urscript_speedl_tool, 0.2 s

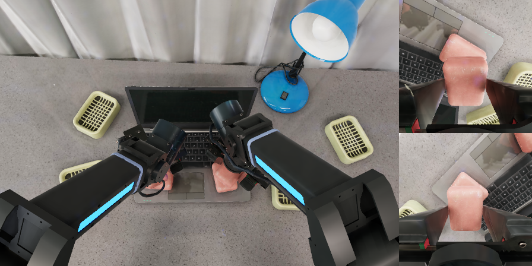R 91 744 189, -1 100 0, -74 -1 67, 55. L -99 745 185, -11 97 21, -89 0 -46, 55. Camera 844, 2 93 36, 100 -2 0

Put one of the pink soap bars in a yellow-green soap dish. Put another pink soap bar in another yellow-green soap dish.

speedl(in_tool([-0.151, -0.231, -0.003, 0.01, -0.02, -1.13]), a=5) # right
rq_move(210) # right
speedl(in_tool([-0.219, 0.112, 0.031, 0.21, 0.00, 0.84]), a=5) # left
rq_move(210) # left
